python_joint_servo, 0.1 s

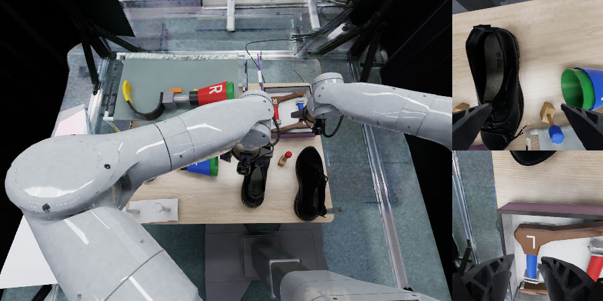R joints -9 -74 -25 -67 -32 -28 58, 530 -112 98, 25 -20 -95, 1 98 -20, 32. L joints 1 -44 21 -106 18 -37 -68, 341 148 158, -9 2 -100, 17 99 0, 77. Camera 165 202 792, 32 0 -95, -1 -100 0
right.servo_j([-0.160, -1.293, -0.440, -1.161, -0.561, -0.481, 1.006])
right.gripper.move(0.032)
left.servo_j([0.016, -0.766, 0.367, -1.856, 0.307, -0.651, -1.192])
left.gripper.move(0.077)

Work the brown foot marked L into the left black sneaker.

right.servo_j([-0.174, -1.321, -0.454, -1.116, -0.601, -0.472, 0.983])
left.gripper.move(0.078)
